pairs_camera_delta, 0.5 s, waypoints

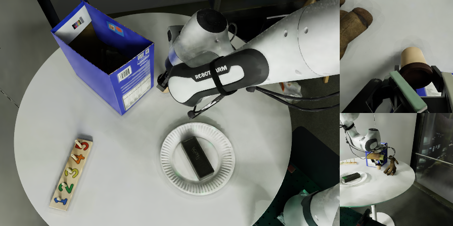R -15 -106 882, -30 27 91, -51 76 -40, 51. Camera 798, 1 -45 -89

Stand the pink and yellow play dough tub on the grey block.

position x=+79 y=+151 z=-147 rotation rx=-0.5 ry=+12.0 rz=+22.0 grip=-40
